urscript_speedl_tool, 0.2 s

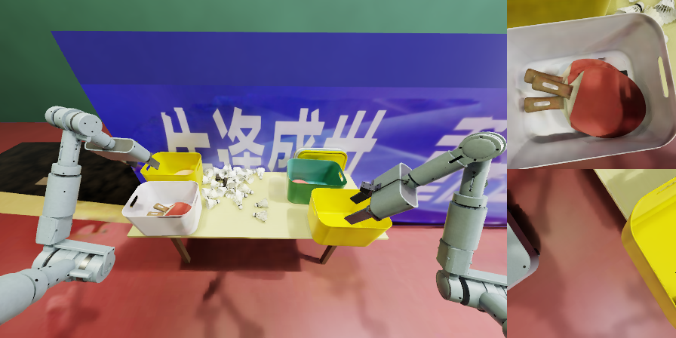R 328 460 345, -34 91 22, 55 1 84, 88. L -432 435 542, 5 86 51, 99 0 -11, 88. Base. Head 0 40. Camera 868, 0 64 76, 100 -1 0

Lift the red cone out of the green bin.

speedl(in_tool([0.000, 0.000, 0.000, 0.00, 0.00, 0.00]), a=5) # right
rq_move(3) # right
speedl(in_tool([0.000, 0.000, 0.000, 0.00, 0.00, 0.00]), a=5) # left
rq_move(1) # left
set_base([0.046, -0.018, 0.03])
set_head([0.00, 0.00])
